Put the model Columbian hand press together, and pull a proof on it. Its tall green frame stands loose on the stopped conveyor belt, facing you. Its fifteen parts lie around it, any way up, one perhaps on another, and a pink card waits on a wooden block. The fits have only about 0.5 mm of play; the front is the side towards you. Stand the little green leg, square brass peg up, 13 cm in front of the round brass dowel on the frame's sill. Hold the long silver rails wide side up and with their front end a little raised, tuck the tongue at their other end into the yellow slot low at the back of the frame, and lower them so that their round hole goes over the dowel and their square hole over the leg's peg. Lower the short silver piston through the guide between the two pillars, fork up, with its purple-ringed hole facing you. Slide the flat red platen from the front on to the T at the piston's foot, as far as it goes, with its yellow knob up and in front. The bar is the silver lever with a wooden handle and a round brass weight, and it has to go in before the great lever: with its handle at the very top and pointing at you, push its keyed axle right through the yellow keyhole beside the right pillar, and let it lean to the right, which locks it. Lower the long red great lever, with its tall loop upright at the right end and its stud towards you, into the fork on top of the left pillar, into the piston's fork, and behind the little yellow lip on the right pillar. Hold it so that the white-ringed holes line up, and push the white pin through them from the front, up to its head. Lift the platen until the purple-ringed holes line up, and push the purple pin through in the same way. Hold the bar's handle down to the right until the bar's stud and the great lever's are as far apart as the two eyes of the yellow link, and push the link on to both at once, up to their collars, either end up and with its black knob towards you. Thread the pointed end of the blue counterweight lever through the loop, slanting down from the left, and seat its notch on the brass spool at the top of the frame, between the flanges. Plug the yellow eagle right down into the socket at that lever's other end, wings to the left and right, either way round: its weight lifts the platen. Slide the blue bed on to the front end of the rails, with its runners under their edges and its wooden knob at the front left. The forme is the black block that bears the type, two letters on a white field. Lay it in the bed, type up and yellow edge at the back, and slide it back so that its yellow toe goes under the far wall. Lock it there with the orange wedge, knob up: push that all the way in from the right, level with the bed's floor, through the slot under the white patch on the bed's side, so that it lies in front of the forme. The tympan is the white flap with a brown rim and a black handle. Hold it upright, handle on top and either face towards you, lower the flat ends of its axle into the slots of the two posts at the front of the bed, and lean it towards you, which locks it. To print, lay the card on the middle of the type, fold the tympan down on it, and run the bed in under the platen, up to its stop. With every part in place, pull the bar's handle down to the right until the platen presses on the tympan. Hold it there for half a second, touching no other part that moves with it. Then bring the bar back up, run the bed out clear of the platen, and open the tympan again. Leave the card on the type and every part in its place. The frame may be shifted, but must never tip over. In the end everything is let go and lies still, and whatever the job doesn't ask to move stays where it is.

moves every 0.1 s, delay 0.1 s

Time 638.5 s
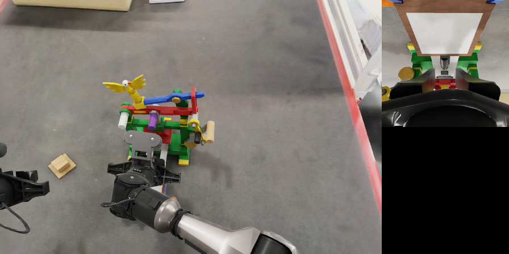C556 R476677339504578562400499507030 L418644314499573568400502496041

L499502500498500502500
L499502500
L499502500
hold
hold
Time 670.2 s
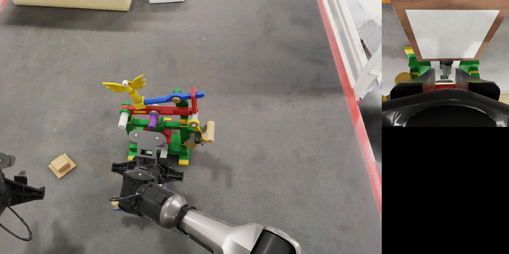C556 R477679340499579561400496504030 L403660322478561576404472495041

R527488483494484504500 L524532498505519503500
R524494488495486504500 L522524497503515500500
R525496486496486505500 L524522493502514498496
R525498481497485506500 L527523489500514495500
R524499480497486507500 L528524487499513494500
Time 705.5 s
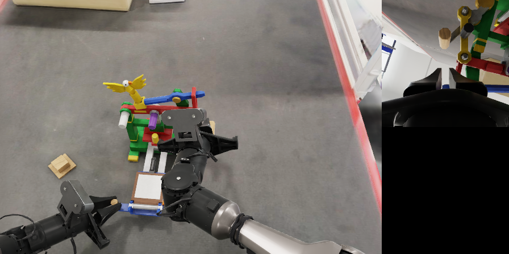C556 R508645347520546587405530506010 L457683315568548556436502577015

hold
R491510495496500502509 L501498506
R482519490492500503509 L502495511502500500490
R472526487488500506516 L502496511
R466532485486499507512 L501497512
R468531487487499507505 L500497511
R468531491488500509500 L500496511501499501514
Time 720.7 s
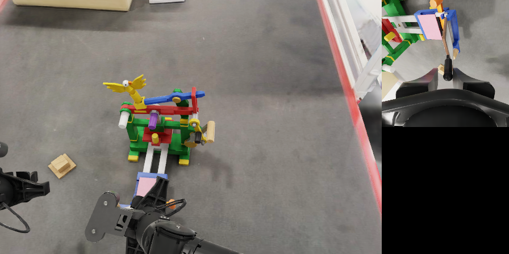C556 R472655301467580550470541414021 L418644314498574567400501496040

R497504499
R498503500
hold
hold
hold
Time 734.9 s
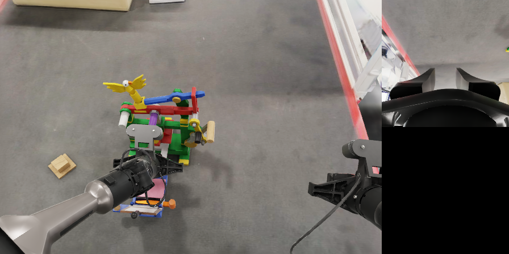C556 R573644313501579561400499503030 L477684344505580559400501507004

hold
hold
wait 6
L499494494
L499488489
L498480483
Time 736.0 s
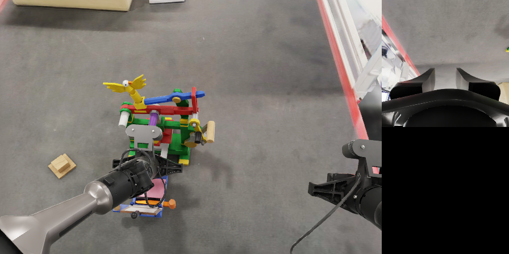C556 R573644313501579561400499503030 L476683343504580559400500506000

L498474479
L487470474
L476469471
L472473469
L472478470499501501500
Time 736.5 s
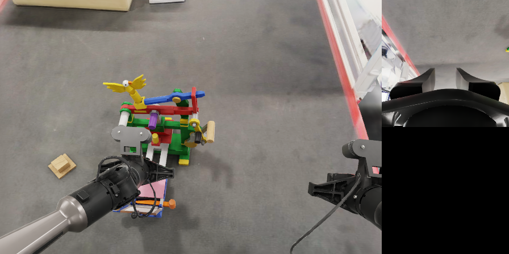C556 R573644313501579561400499503030 L470670332505580560400501507000

L475484472
L476488471498502501500
L477490470498502501500
L478493470497503501500
L481500467497505500500
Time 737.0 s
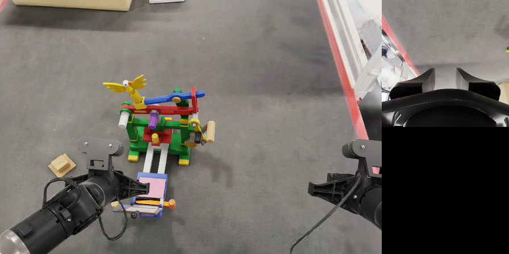C556 R573644313501579561400499503030 L460662320506580560400501509000

L485507465497507499500
L491511473498506499500
L499522478497509500500
L505530482497511500500
L509531486498511500500
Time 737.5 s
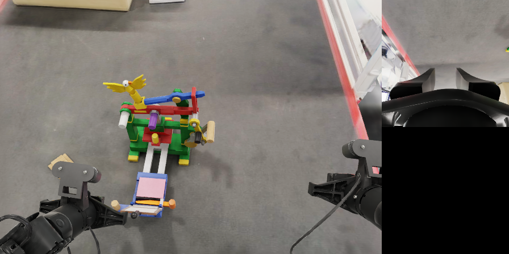C556 R573644313501579561400499503030 L453663307511581557401502517000

L510529495498509500500
L511526501498508500500
L511523504498507500500
L510523505498505500500
L508521505498504500500
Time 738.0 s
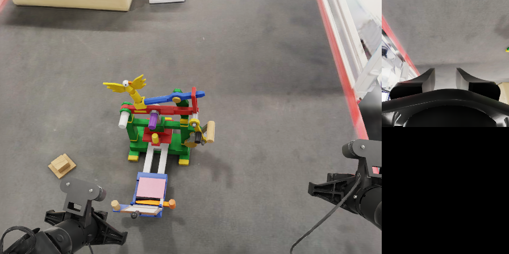C556 R573644313501579561400499503030 L453672303516583554404501527000

L508519505498503500500
L507517505498503501500
L507517505498502500500
L507517504498503500500
L507516504498503500500
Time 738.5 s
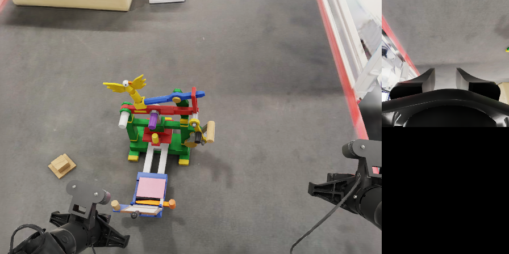C556 R573644313501579561400499503030 L454677303517583553405500531000

L506513505
L506511505
L506509504
L506509504
L505509504
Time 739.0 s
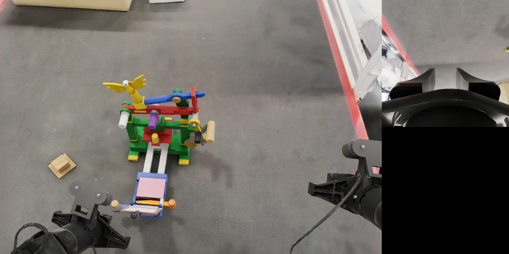C556 R573644313501579561400499503030 L454678303517583552405499532000

L505509504
L505506503
L503504501
L502502501
L501500500
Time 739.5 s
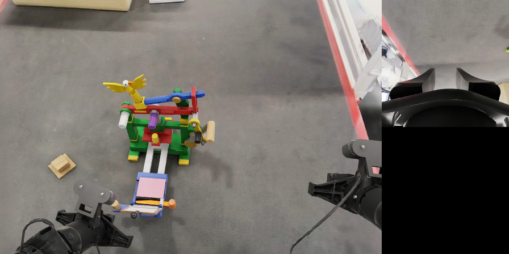C556 R573644313501579561400499503030 L455680304518584551406500533000

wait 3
L501498502
L502497505
L503496507501500500500
L503495507
L502497508
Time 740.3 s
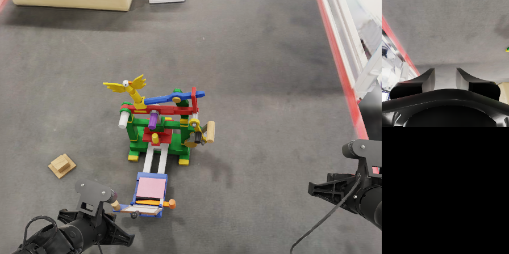C556 R573644313501579561400499503030 L456680305518584551405501533000

L501499510
L501499511
L502497512502501499500
L503496512
L503495509
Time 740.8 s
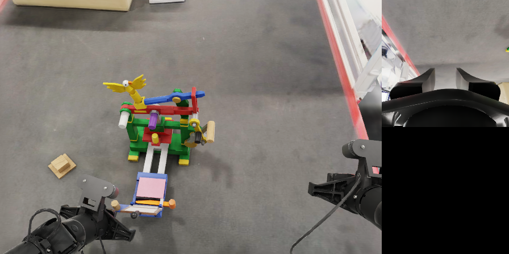C556 R573644313501579561400499503030 L456681307518584551405500533000

L503495510
L503495511
L503494510
L503493511503500499500
L500500500500500500500
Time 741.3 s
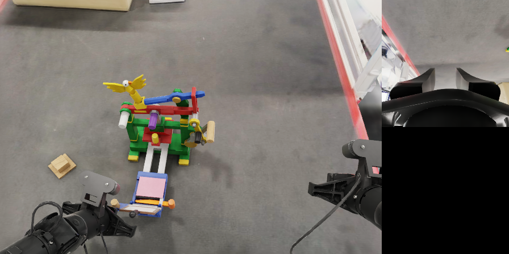C556 R573644313501579561400499503030 L456682309517585549405500533000

L500500500
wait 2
L499498496500500501500
L497498490
L495488490500499500506
L493478491500498499506
L488468496500498499508
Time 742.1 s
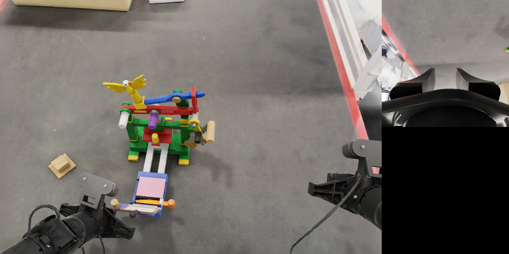C556 R573644313501579561400499503030 L455679307517585550405500532001

L485461501501498499507
L474457509504494499519
L465457514505491498516
L456457516507487498523
L452456515508486498516
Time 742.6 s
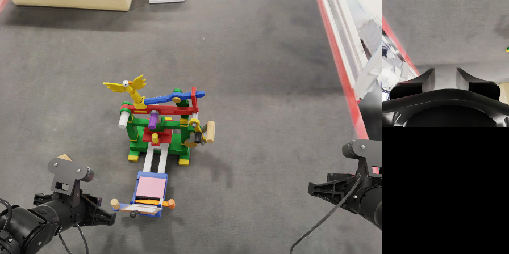C556 R573644313501579561400499503030 L445665311514583555403502523026

L449457509508485499524
L448457505508486500517
L448458499508486501524
L448459496508487502517
L467472496505492502508
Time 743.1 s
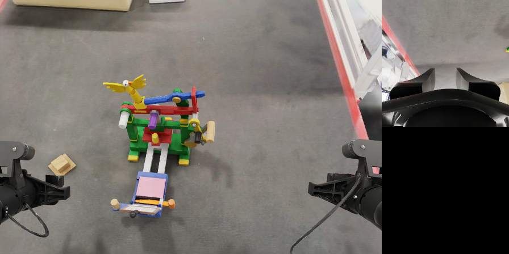C556 R573644313501579561400499503030 L424649315502576565400501501066

L485484498503497501500
L498492500
L501494501
L502494501
L502494501
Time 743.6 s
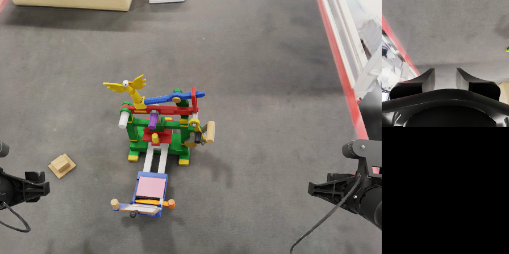C556 R573644313501579561400499503030 L417645314497575566400499496070

L501495501
L501496501
L501498501
hold
hold
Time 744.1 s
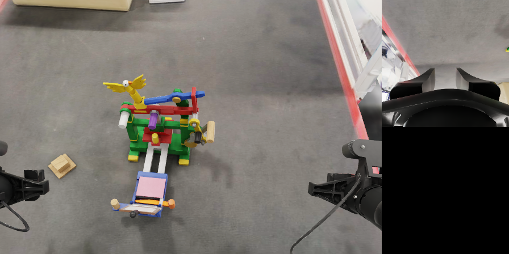C556 R573644313501579561400499503030 L418644314498574567400500496070

hold
R488505503501496501500
R477510506501491501500
R465512510502487502500
R459513513503484502500
R460511513504485502500
R459510511505485502495
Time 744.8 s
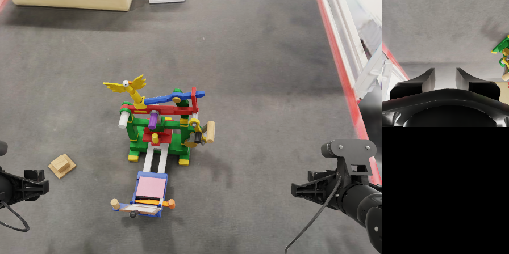C556 R562648317490577563401497488030 L418644314498574567400500496070

R457510509505485502495
R458510507505486502500
R457510505505486502500
R456510503506486502500
R458509502506486502500
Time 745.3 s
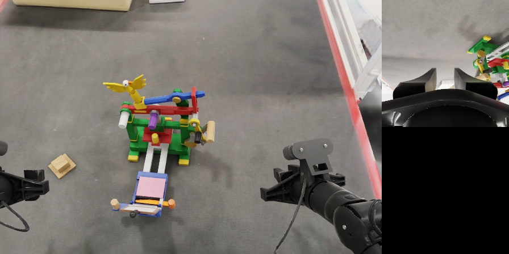C556 R547652321477573564405496470026 L418644314498574567400500496070

R458510499506487502495
R456510496506487502495
R459509495506488502495
R459510492506488502495
R459510490507488502500
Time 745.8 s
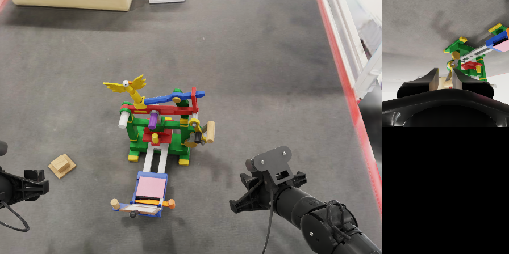C556 R528658320462569562413497451018 L418644314498574567400500496070

R462510490506489502500
R463510487507489502500
R463511484507489501500
R465510483508489501500
R466511480508489500495
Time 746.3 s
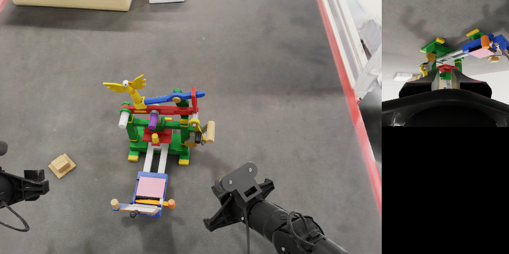C556 R512665315452565559422500437017 L418644314498574567400500496070

R467511478509489500495
R470510478509490500495
R473511476510490500500
R474512473510490499500
R476512473511490499500
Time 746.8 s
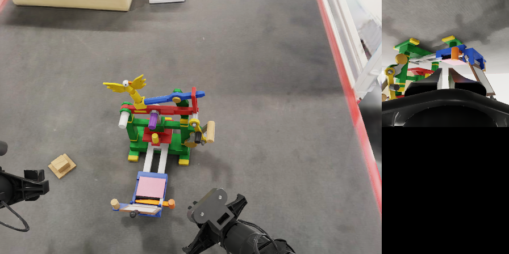C556 R500672307445561557432508427009 L418644314498574567400500496070

R475512474513490497500
R473512475515490497500
R479506482513492498500
R474502492513494498495
R468499499514496499495
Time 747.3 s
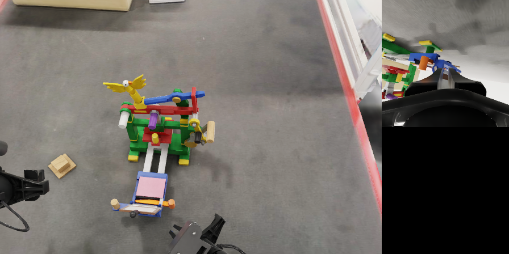C556 R490680297442558558443522421006 L418644314498574567400500496070

R466497501514496500500
R469495504513498501500
R474494506511499501500
R478493507510499501500
R481491506508499502500
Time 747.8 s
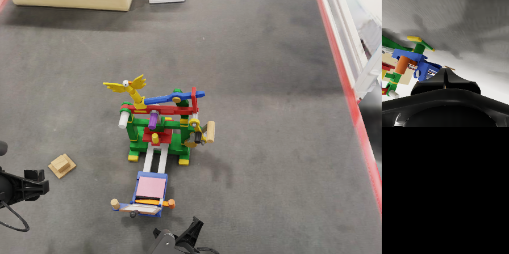C556 R479687300445554564448537423000 L418644314498574567400500496070

R483489504507499502500
R485487503507499503500
R486485502506499503500
R487484502506499504500
R487484501506499504500
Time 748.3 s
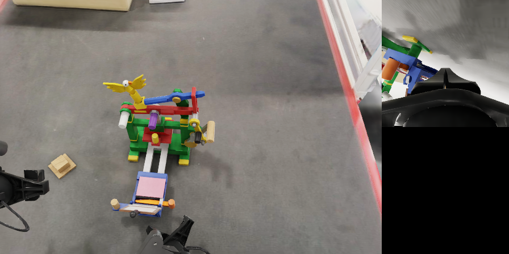C556 R476690301447553566449541425000 L418644314498574567400500496070

R487484501506498504500
R489482500505498504500
R491480500505498504500
R493479499504498505500
R493479499504498505500
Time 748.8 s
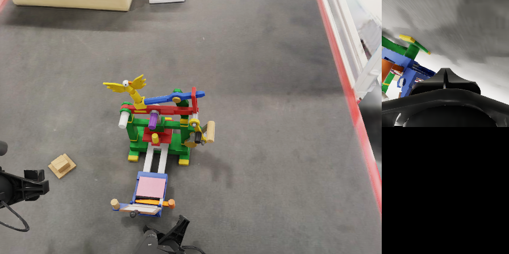C556 R474692302448552567449544426000 L418644314498574567400500496070

R494479498504498505500
R493478498504498505500
R494481498503498505500
R495484499502499504500
R497490499502499502500
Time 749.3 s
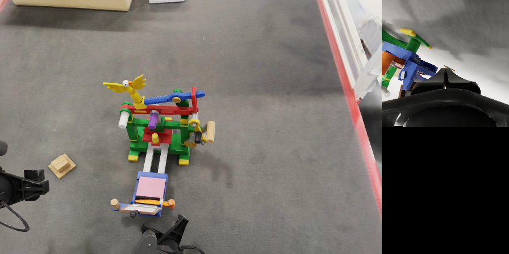C556 R473689302446550568449544426000 L418644314498574567400500496070

R499495499
hold
hold
hold
hold
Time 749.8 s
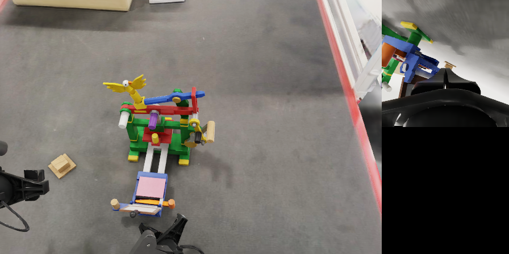C556 R472687302444548568448544427000 L418644314498574567400500496070

R500502503499500500500
R500503506
R501504508498502500500
R502505509497502500500
R502507510497502499500
R503509510497502499500
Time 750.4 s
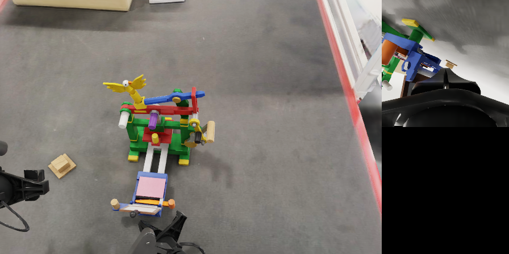C556 R472686304444547568448545427000 L418644314498574567400500496070

R503510510497502499500
R503510508497502499500
R502509509497501499500
R502508510498501499500
R502508508
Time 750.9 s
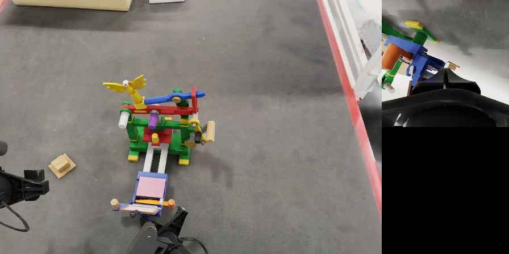C556 R472686307444547568448545427000 L418644314498574567400500496070

R502508508497502499500
R503508511497502499500
R504507511497502499500
R505507514498503499500
R505507515498503500500
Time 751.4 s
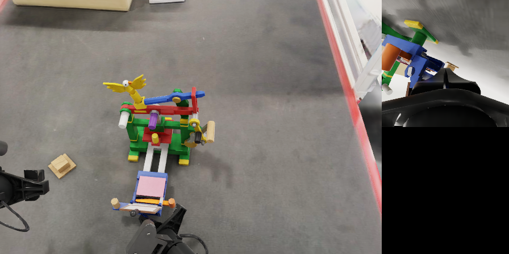C556 R472687308444548567450545426000 L418644314498574567400500496070

R505504514
R505501511500502501500
R505499509
R504500508
R504501507
